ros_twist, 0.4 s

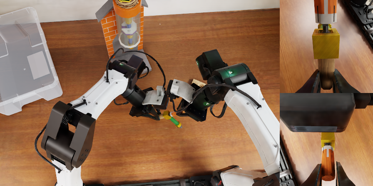R 229 -118 187, -6 46 -89, 90 -37 -25, 16. L 238 -50 118, -46 -63 -63, -89 38 26, 15. Camera 23 29 893, 37 -3 -93, -8 -100 0

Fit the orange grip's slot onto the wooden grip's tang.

right_twist: {linear: {x: 0.003, y: 0.006, z: -0.005}, angular: {x: 0.00, y: 0.00, z: 0.00}}
right_gripper: {position: 0.000}
left_twist: {linear: {x: 0.000, y: 0.000, z: 0.000}, angular: {x: 0.00, y: 0.00, z: 0.00}}
left_gripper: {position: 0.000}
